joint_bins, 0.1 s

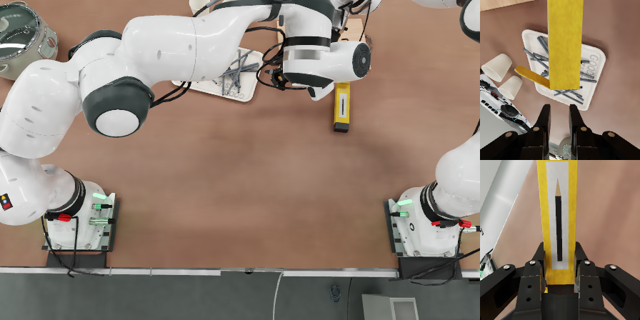R joints -5 49 34 -92 17 91 -86, 387 -187 114, -82 30 -48, 57 44 -70, 30. L joints -62 47 -15 -66 47 88 14, 379 -52 208, 48 48 -74, -88 24 -41, 22. Camera -222 21 1028, 35 2 -94, 2 -100 -1

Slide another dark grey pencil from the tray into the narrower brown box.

128 128 128 128 128 128 128 1 134 118 127 114 125 135 131 64
